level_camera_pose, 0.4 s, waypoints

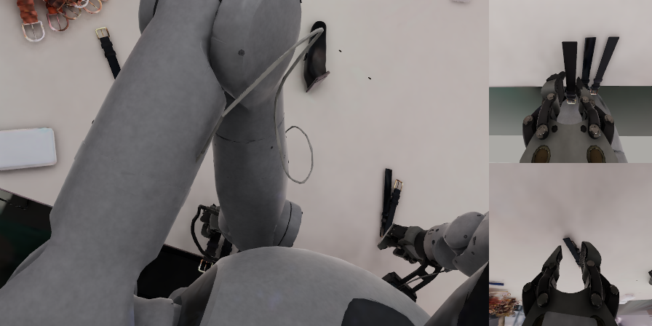R 566 827 3, -1 100 1, -76 -2 65, 34. L 191 833 37, -1 100 0, 95 1 -31, 17. Camera 885, 27 94 19, 96 -28 0
R641707251499600501424498565034 L548708259499600500595501469017

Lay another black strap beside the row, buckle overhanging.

R644707250500600499410500544034 L548708259499600500595501469000
